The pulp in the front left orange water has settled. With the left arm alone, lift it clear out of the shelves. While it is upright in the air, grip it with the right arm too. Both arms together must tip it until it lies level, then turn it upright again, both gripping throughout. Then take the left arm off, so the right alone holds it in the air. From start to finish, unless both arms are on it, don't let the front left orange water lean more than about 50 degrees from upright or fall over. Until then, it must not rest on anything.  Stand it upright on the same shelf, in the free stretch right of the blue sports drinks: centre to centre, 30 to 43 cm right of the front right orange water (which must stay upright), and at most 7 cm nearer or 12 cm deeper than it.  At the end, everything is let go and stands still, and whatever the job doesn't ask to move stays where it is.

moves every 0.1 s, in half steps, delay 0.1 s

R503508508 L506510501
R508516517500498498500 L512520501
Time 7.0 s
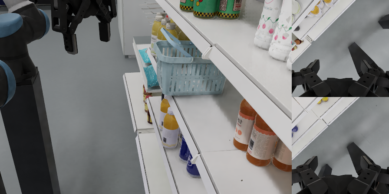C528 R466548391501600499444499417085 L447552539497600502441500419085

R512524525 L518528504498500498500
R513530529502496498500 L520536504
R513534533502496498500 L520540506498498498500
R513536533502496496500 L520544506
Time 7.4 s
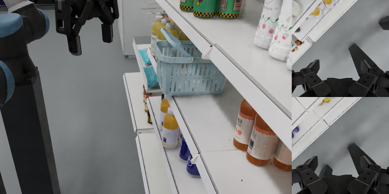C528 R468550393502600499445500416085 L450555539499600501442500419085

R513538535502496496500 L520546506500498498500
R511538535 L520546506500498498500
R511540535502494498500 L518546506500498496500
R511540535502494498500 L518546506
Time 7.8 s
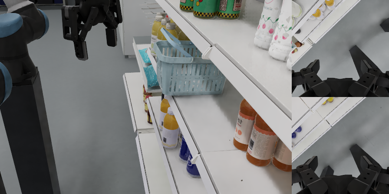C528 R470554398505600500447502415085 L453560540500600501442501418085

R510540537500494498500 L518546506498498496500
R508540537500494498500 L518546506
R508540537500496496500 L518546506
R508540537502496496500 L516548506498498498500
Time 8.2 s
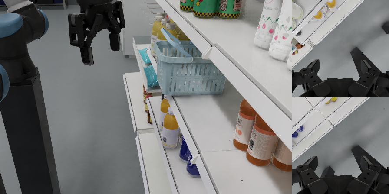C528 R471558402506600500449503414085 L456564540502600500443502418085

R506540537502496496500 L516548506
R507540535502494496500 L516548506498498498500
R507540535502494498500 L516548506
R506542537502494498500 L516548506498498498500
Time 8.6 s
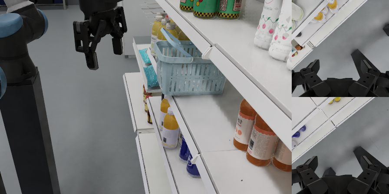C528 R473562406508600501450505413085 L458569541504600500444502417085

R506542537502494498500 L514548505498498496500
R504542537502494496500 L514548505
R504540537500494496500 L514548505
R502540536500494496500 L514548505498500496500
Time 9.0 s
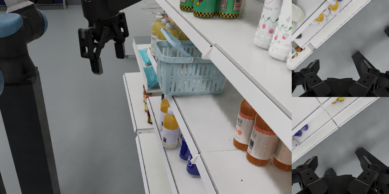C528 R474566410510599502453506412085 L460574541506600499444502417085

R502540536500494496500 L514548505
R502540536502494496500 L512548505498498496500
R502542536502494496500 L512548503
R502542536502494496500 L512548503498498496500
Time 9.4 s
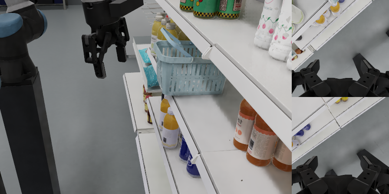C528 R475571414513599503455508411085 L463579542508600498445503417085

R500542536502494496500 L512548503
R500542536502494496500 L512548505498498496500
R500542536502494496500 L510548505
R500542536503492494500 L510548505498498496500
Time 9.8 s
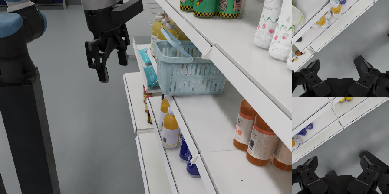C528 R475574418515599504457510410085 L464584542510599498445504416085

R500542536503492494500 L510548505496498496500
R499540536503492494500 L510548505496498496500
R499540536503492494500 L510548505496496496500
R499540536503492494500 L510550505496496496500
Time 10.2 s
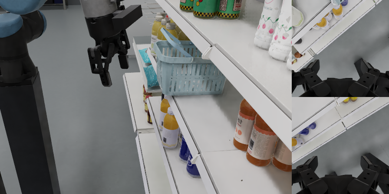C528 R476579422518598505461512409085 L466589542513599497446504416085

R499542536501492494500 L510550505499496494500
R497542536501492494500 L510548505499498494500
R497542536501492494500 L510548505499498494500
R497542536503492494500 L508548505499498494500
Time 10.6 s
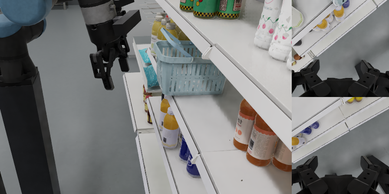C528 R476583427520598507464514408085 L468594542516599496447505415085

R497542536503492494500 L508548505497496494500
R497542534503490494500 L508548505497496494500
R495542536503490492500 L508548505497496494500
R495542536503490492500 L508548505497496494500
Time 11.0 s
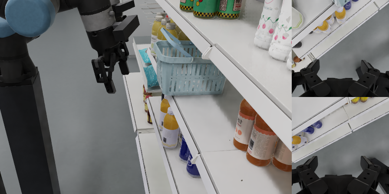C528 R477588431524597509468516407085 L470599543520598495449506414085

R495542536503490492500 L508550505497496494500
R495540536503490492500 L508548505497496494500
R495540536503488492500 L508548505497496494500
R495540536503488492500 L508548505497496494500
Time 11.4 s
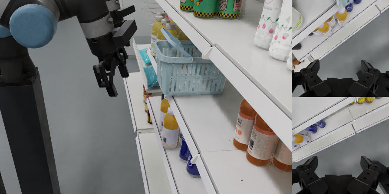C528 R477591435527596511472518406085 L472604543523597494450506414085

R495542536503488492500 L508548505497496492500
R493542535503488490500 L508548505497496492500
R493542535503488490500 L508548505497496492500
R493542535503488490500 L508548505497496492500
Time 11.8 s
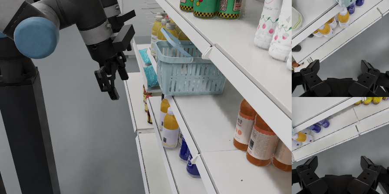C528 R477595439530594513478521405085 L474609544527596493451507413085

R493542535503486490500 L508548505497496492500
R493540533503486490500 L508548505497496492500
R493540533503486490500 L508548505495496489500
R493540535503486488500 L508548505495494489500
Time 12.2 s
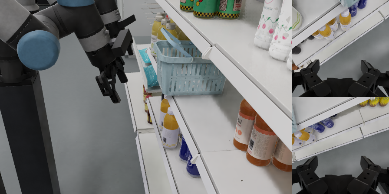C528 R477600443534593516484523404085 L475614544531595492453508412085

R493540535503486488500 L508548505495494489500
R493540535503486488500 L508548505495494489500
R491540535503486488500 L508548505495494489500
R491540535503484488500 L508548505495494489500
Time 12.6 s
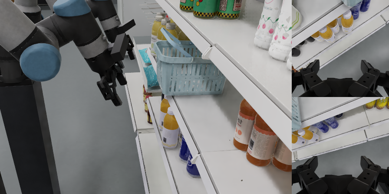C528 R477604448538590520490525404085 L477619544536593491455509411085

R491542535503484486500 L508548505495494489500
R491540535505484486500 L508546505495494489500
R491540535505482486500 L508546505495494487500
R491540535505482486500 L508546505495494487500
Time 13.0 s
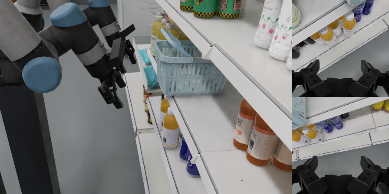C528 R476608452542587524498527404085 L479624545541591490458509410085

R491540535503482486500 L510546505495494487500
R491540533503482486500 L510546505495494487500
R491540533504482484500 L510546505493494487500
R491540533504482484500 L510546505493494485500
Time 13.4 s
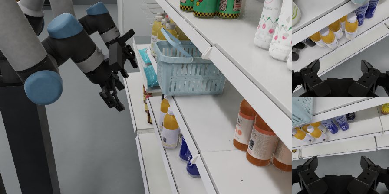C528 R476612456546584529507529404085 L481629545547588489461510409085

R491540535506480484500 L510546505493494485500
R491540535506480484500 L510546505493494485500
R491540535506480482500 L512546505493494485500
R491540535506480482500 L512544505494494483500
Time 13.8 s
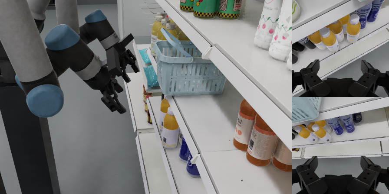C528 R476617460550580534517530406085 L483635546553584488463510407085

R491538535506480482500 L514544505494494483500
R491538535506478482500 L514544505494492483500
R491538535504478480500 L516544506494492483500
R491538535504478480500 L516544506494492481500
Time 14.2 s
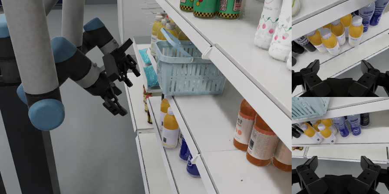C528 R476621465553575541527531409085 L485640546559580487467510406085

R493538535506476478500 L518544506494492481500
R493538535506476480500 L518544506494492481500
R493538535506476478500 L518544506492492481500
R493538535506476478500 L518544506492492481500
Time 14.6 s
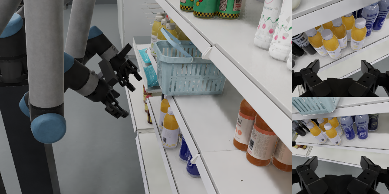C528 R475625469555569548538530413085 L488645546566574487470510405085

R493538535506476478500 L518544506492492479500
R493536533506476478500 L518542506492492481500
R493536533506474478500 L518542506492492479500
R495536534506474477500 L520542506492490479500
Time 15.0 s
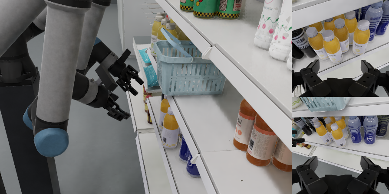C528 R475629473556562555550528418085 L490650547573568487474509404085

R495536534506474477500 L520542506492490479500
R495532530506476478500 L518538506494492481500
R495532530506476477500 L518540506492492479500
R497532530506474477500 L520540506492492479500
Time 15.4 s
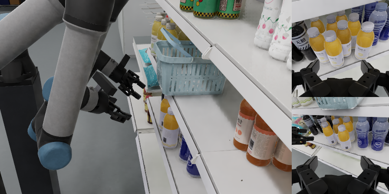C528 R474633477555555563561525425085 L493654548579560488478508403085

R497534532507474475500 L522542506492490477500
R497530526506476478500 L518536506494492481500
R497530526506476478500 L518536506492492481500
R497530526506476478500 L518534504492492481500
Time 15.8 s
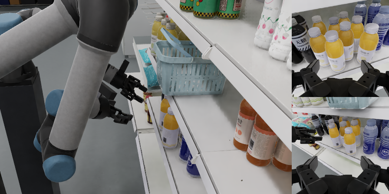C528 R474636481553547570571520432085 L496658548584552489483507402085

R497530526506476478500 L518534504492492481500
R498528524506478480500 L518532504494492481500
R496522518506484484500 L512526503495494485500
R496520516503484486500 L512524503495494487500
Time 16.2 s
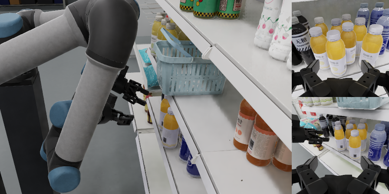C528 R474639484550541576579515440085 L498662549589545490486505401085

R499520514503486486500 L510522501495496487500
R499518514503484486500 L510522501495496487500
R499518514503486486500 L510522501495496487500
R499518514503486488500 L510520501495496487500
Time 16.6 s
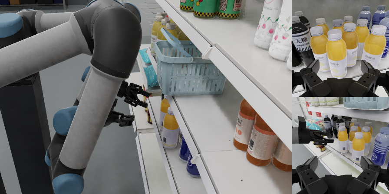C528 R474641486548536580583511445085 L500664549591540491488504401085

R499516512503486488500 L510520503495496489500
R499516510503488490500 L508516503497496492500
R499514510503490490500 L508516503497496492500
R499514508503490492500 L506514501497496494500
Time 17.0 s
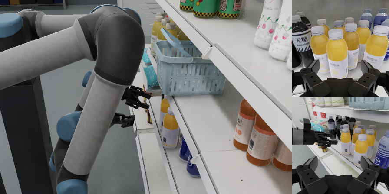C528 R474643488545533583587507451085 L501666549593535492490503401085

R497512508503492492500 L506514501497496494500
R497512506503492494500 L504512500497496494500
R497510506503492494500 L504512500499498494500
R499510506503494494500 L504512500499498494500
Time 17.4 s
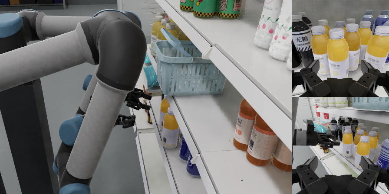C528 R474644489543530585588505453085 L502667549594532493492502400085

R500508504501494494500 L504510500
R500508504501494494500 L502510500498498496500
R500508504500494496500 L502510500
R498508504500494496500 L502510500498498496500
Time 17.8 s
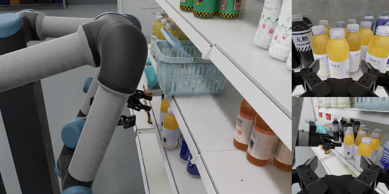C528 R474645490541528587590503456085 L503668550595530493493502400085

R498508504502494496500 L502510500
R498510504502494496500 L502510500498498496500
R498510504502494496500 L502510500
R500510504500496496500 L502510500496498496500
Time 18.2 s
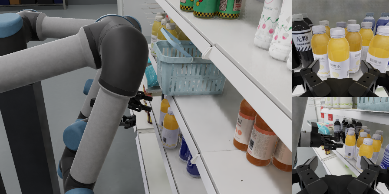C528 R474645491540527588591502458085 L503669550596528494493501400085

R500508504500496496500 L502510500
R500508502 L502508500
R498506502 L500508500
R498506500 L500506500
